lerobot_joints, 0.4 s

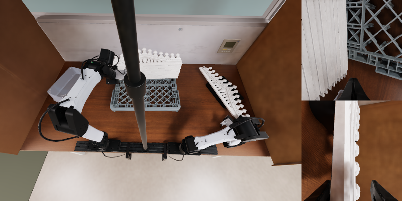R joints -79 130 39 75 -53 -93, 213 -633 59, 90 -41 -15, 7 -20 98, 43. L joints -10 85 83 -57 -2 75, 364 184 252, 51 -7 -86, -86 -8 -50, 0. Camera -145 -47 863, 50 2 -86, 5 -100 0
{"right_j1.pos": -79.2, "right_j2.pos": 129.6, "right_j3.pos": 39.3, "right_j4.pos": 75.4, "right_j5.pos": -53.4, "right_j6.pos": -92.7, "right_grip.pos": 46, "left_j1.pos": -9.9, "left_j2.pos": 85.0, "left_j3.pos": 83.2, "left_j4.pos": -57.0, "left_j5.pos": -2.0, "left_j6.pos": 75.4, "left_grip.pos": 0}

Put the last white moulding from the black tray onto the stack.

{"right_j1.pos": -79.1, "right_j2.pos": 129.6, "right_j3.pos": 39.3, "right_j4.pos": 75.1, "right_j5.pos": -53.4, "right_j6.pos": -92.6, "right_grip.pos": 42, "left_j1.pos": -9.9, "left_j2.pos": 85.0, "left_j3.pos": 83.2, "left_j4.pos": -57.0, "left_j5.pos": -2.0, "left_j6.pos": 75.4, "left_grip.pos": 0}
